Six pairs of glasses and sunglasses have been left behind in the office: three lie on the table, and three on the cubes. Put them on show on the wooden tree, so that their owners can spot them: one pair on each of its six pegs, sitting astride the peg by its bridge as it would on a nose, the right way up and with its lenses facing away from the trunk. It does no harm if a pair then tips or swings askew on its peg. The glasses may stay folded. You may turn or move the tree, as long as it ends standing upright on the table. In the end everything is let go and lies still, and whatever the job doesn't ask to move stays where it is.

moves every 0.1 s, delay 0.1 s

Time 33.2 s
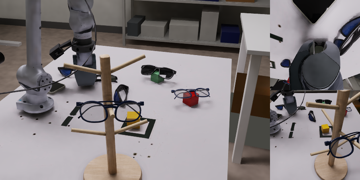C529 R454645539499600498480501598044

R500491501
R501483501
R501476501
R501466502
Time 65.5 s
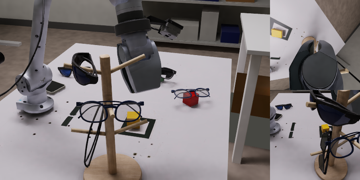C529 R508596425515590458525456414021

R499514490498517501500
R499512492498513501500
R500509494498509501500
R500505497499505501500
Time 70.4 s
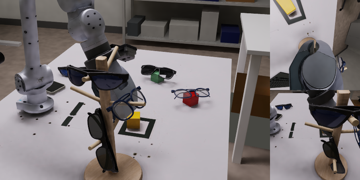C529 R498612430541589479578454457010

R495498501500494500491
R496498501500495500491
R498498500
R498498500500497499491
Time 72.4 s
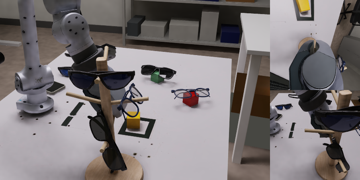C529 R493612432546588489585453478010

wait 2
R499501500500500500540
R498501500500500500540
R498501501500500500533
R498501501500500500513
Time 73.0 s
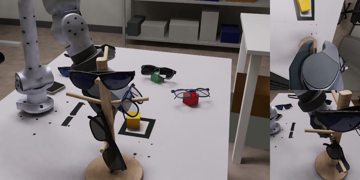C529 R492613432545588489586453478048

R498501501
R498501501
R499500502
R499500502
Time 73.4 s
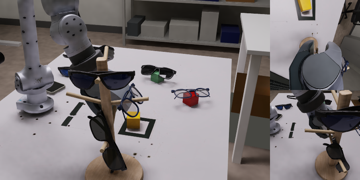C529 R491613432545588489586453477050

R499501501
hold
hold
hold
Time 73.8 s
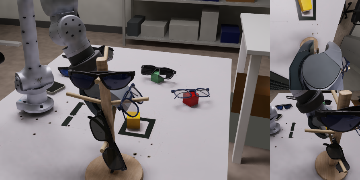C529 R491614432545588489586453478050

hold
R496493506498499503500
R483479517493496511500
R474465523488494516500
R479468520489494512500
R492483510494497504500
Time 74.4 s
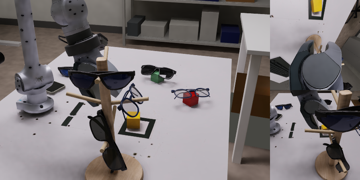C529 R482603439530593480594468487050

R499496503
hold
hold
hold
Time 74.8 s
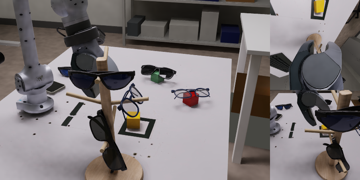C529 R481603440529593479594468488050

hold
R504500502501498500500
R515501507501493502500
R530504516502486503500
R543507527503479505500
R552510539503474506500
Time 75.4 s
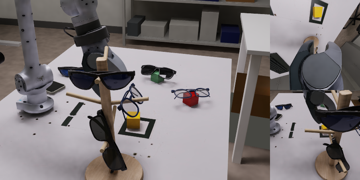C529 R492604446528595486596472505050

R559513551503469507500
R560518566504466508500
R557522578503464509500
R550525588502463509500
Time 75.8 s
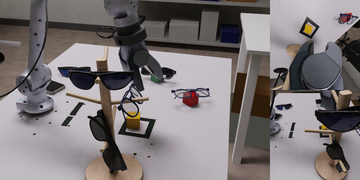C529 R515610470520598502586481547050

R540527595502464509500
R528529597502465509500
R516529594501467508500
R506528586501471507500
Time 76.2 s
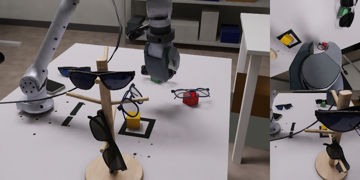C529 R527621507504599510555489583050

R499524573500476506500
R496519554500483504500
R496511533500490502500
R498505513500496501500
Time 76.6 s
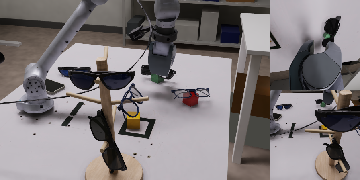C529 R527629530496599511533491594050

R500501503
hold
hold
hold
R500502500500499501530
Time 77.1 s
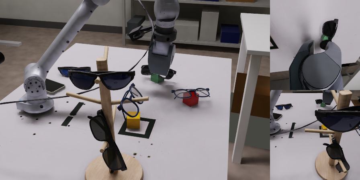C529 R527629531496599511532491594050

R500502501500499501530
R500502502500500500518
R500502502
R499502501
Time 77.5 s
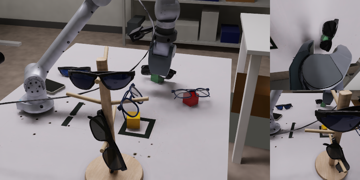C529 R527630531495599511532492595079

hold
hold
hold
hold
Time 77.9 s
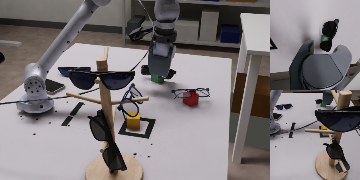C529 R527630531495599510532492595079

R502511508
R505532521501498500500
R502538525501497501500
R498522513
R499505504
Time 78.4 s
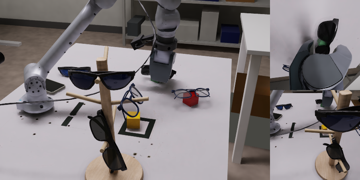C529 R528641538495599511529491595079

hold
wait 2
R500501501500500501492
R500501502500500501492
R501500502500500500484
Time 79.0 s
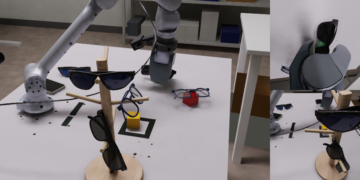C529 R528641539494599511530491595073

R501499503500499500484
R500500502500499500484
R500501501500500500486
R500501500499500500488
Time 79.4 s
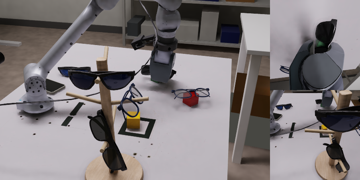C529 R528641539494599511529491595060

R499500500499500500492
R499501500500500500492
R499501500500500500492
hold
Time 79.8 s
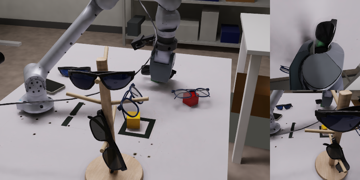C529 R528641539495599511529491595060

R500496499
R500491499
R501482500
R501476500
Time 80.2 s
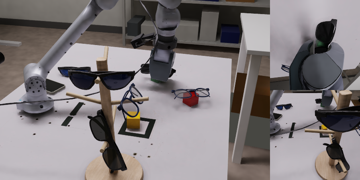C529 R528638539493599511529492595060

R503484500
R503494501
hold
hold
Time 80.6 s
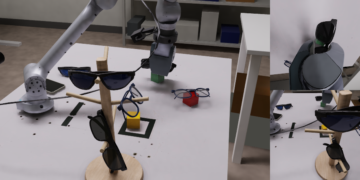C529 R528633539494599511529491595060

R501499499
R501499495499503500490
R502498490498507500490
R502497484497510499490
R502496480495513498490
R502495476495515498490
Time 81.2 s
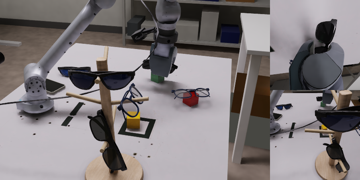C529 R529633534497600507542495590059

R502494472495517498490
R502494467493521497490
R500493465493523496490
R498492462493524495490
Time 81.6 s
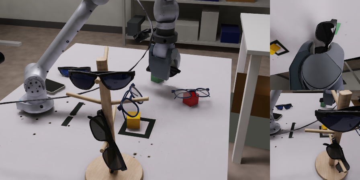C529 R529631521501600498567501574059

R497491458493526494490
R495491456492528494490
R493490455492529493490
R491489454493529492490
